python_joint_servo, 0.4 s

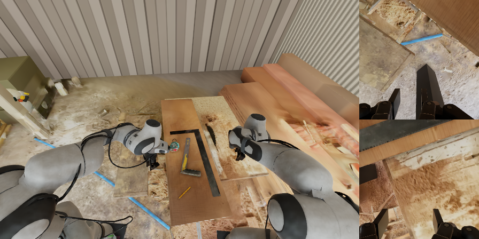R joints -2 -8 -1 -135 0 123 -88, 463 -413 236, -6 1 -100, 99 -11 -6, 61. L joints -40 -9 5 -133 1 111 6, 344 141 242, -18 13 -97, -68 -74 2, 31. Camera -49 -44 1112, 68 2 -74, 6 -100 2
right.servo_j([-0.040, -0.145, -0.024, -2.357, -0.001, 2.152, -1.533])
right.gripper.move(0.061)
left.servo_j([-0.701, -0.156, 0.079, -2.322, 0.018, 1.940, 0.097])
left.gripper.move(0.031)

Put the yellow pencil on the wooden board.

left.servo_j([-0.697, -0.170, 0.078, -2.332, 0.011, 1.936, 0.109])
